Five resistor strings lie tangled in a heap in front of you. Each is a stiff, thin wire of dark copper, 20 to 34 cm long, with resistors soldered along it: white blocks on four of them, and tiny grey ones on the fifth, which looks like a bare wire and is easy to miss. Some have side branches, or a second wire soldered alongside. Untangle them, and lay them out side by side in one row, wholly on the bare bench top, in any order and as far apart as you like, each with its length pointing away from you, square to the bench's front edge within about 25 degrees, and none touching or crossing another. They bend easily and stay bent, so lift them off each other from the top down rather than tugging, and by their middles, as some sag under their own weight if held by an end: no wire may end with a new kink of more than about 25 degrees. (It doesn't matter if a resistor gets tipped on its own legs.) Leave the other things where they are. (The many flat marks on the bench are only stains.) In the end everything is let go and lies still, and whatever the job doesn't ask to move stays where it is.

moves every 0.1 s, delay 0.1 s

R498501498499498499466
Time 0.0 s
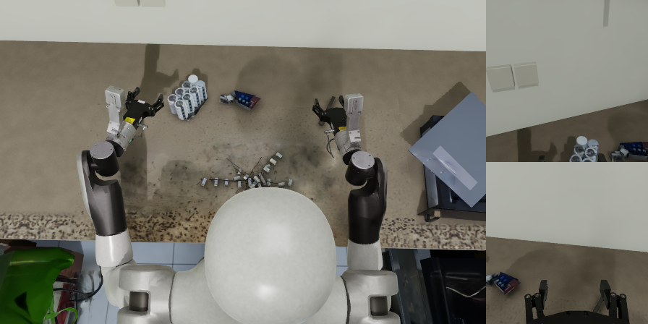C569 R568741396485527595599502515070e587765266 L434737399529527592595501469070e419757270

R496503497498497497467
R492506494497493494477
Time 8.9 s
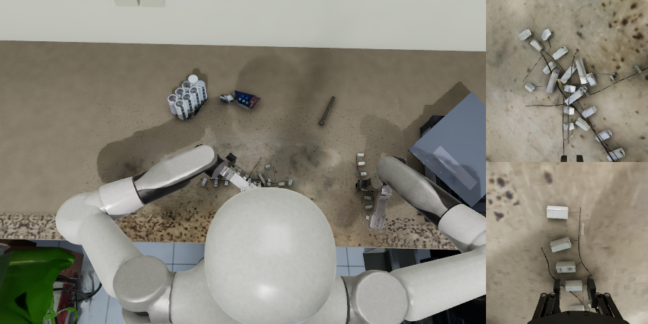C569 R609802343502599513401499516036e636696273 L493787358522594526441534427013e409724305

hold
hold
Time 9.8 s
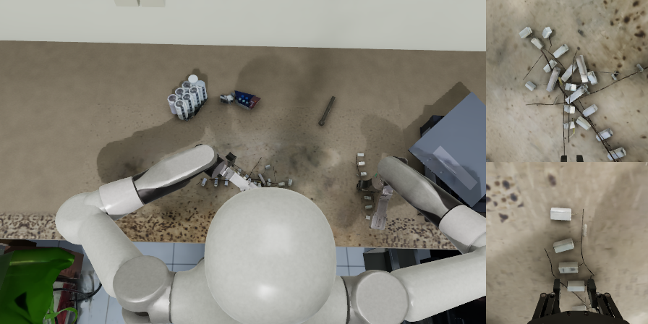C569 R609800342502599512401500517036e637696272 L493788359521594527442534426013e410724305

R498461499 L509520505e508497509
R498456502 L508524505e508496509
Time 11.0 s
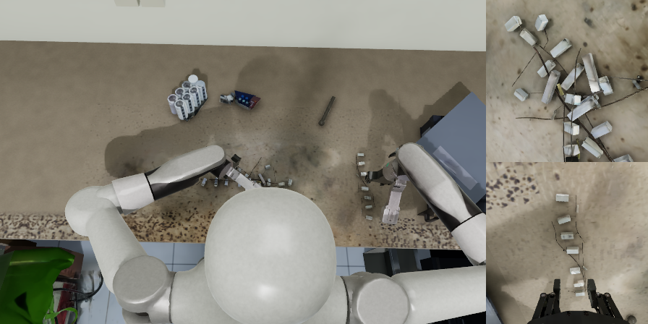C569 R609778342502599513401500517036e638695264 L497802363522594527441535427001e415724309

L501497500
L501492501
L501488502
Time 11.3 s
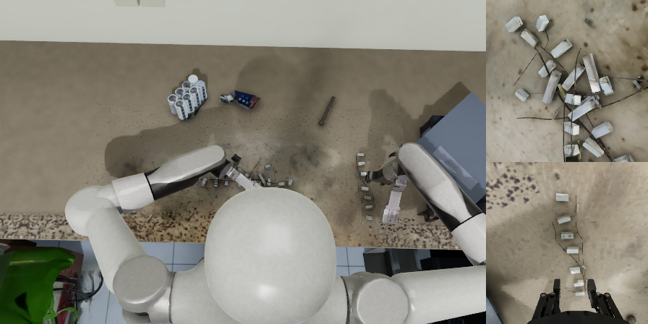C569 R609778342502599513401500517036e638695264 L497801363522594527441535427001e414724309

L501483505e500487506
L501481505e500484507
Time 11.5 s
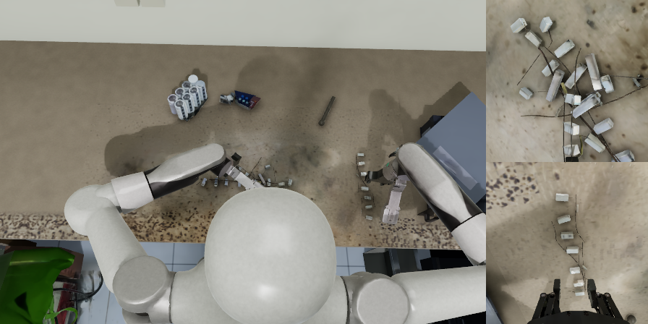C569 R609778342502599513401500517036e638695264 L497798363522594526441534427001e414722310

L500480506
L500481504
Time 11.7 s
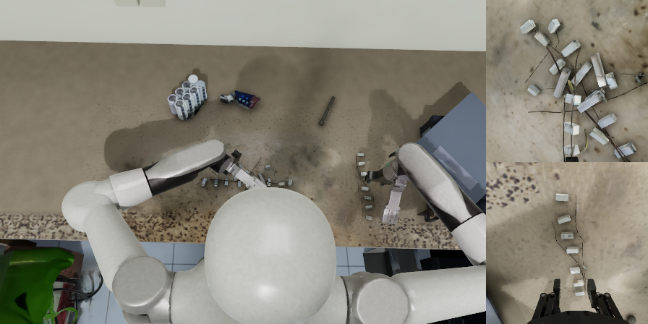C569 R609778342502599513401500517036e638695264 L497794365522594527441535427001e414719311

L500486502
L500489502
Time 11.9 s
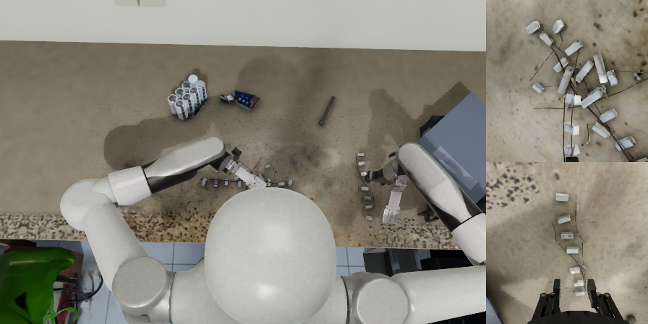C569 R609778342502599513401500517036e638695264 L497791365522594527441535427001e414718311

L500495500
L501497500e501494503
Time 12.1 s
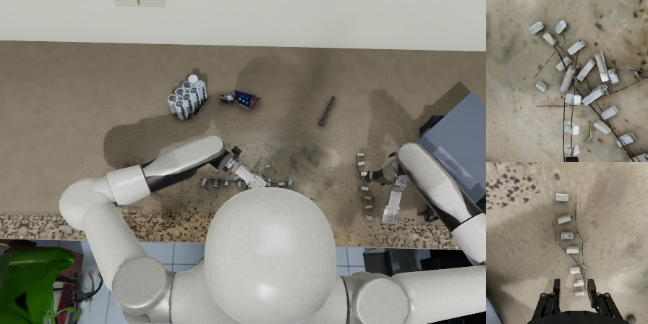C569 R609778342502599513401500517036e638695264 L497790365522594527441535427001e414717312

Le501494503
hold
